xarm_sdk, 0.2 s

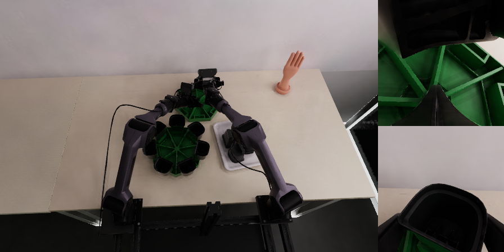R 648 -50 89, 89 6 -45, 7 -100 0, 80. L 551 -6 37, 52 -62 -59, -59 -76 28, 0. Camera -178 41 1010, 50 0 -86, -1 -100 -1
right.set_servo_cartesian([647.6, -49.7, 89.5, -179.9, -63.0, 3.8])
right.set_gripper_position(678)
left.set_servo_cartesian([551.3, -5.7, 37.3, 154.7, -49.4, -17.8])
left.set_gripper_position(0)

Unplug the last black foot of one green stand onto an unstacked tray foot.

right.set_servo_cartesian([649.5, -43.9, 137.9, -177.0, -67.6, 2.8])
right.set_gripper_position(512)
left.set_servo_cartesian([542.2, -3.1, 8.8, 155.7, -46.4, -18.9])
